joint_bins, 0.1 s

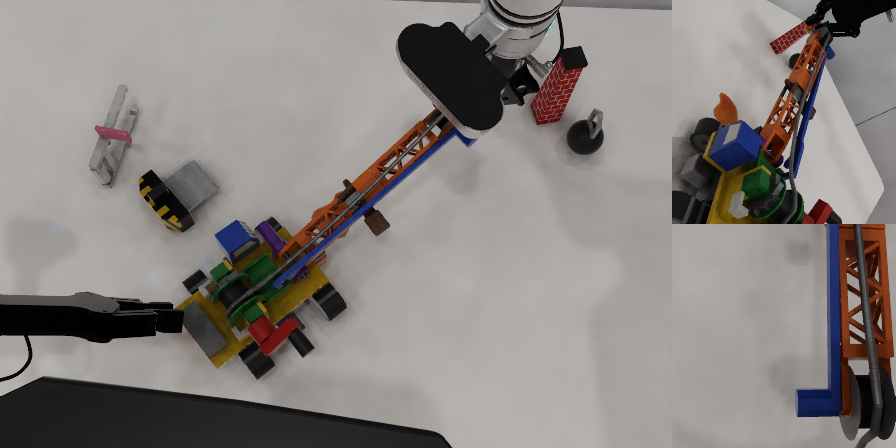R joints 91 88 -18 39 -46 48 -101, 499 -210 129, 22 -9 -97, 77 62 12, 14. L joints -11 -82 -60 -74 -127 64 223, 260 108 159, 7 -88 -48, -44 -46 77, 24. Camera 97 -34 756, 38 -2 -93, -4 -100 0

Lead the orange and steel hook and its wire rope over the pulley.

122 128 130 129 128 121 123 0 128 128 128 128 128 128 128 93
